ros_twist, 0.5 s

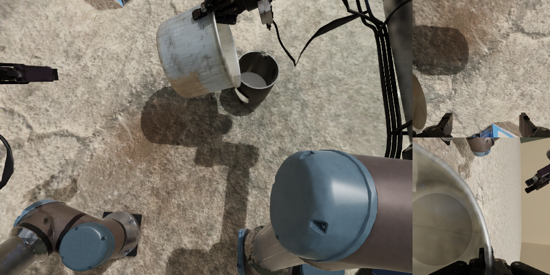R 578 42 392, -17 91 -38, -6 37 93, 4. L 369 364 436, 51 -2 -86, -2 100 -3, 87. Camera 149 -18 830, 26 4 -96, 7 -100 -2

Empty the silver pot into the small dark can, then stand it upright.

right_twist: {linear: {x: 0.038, y: -0.225, z: -0.006}, angular: {x: 0.68, y: 0.11, z: -0.01}}
right_gripper: {position: 0.000}
left_twist: {linear: {x: 0.000, y: 0.000, z: 0.000}, angular: {x: 0.00, y: 0.00, z: 0.00}}
left_gripper: {position: 0.087}
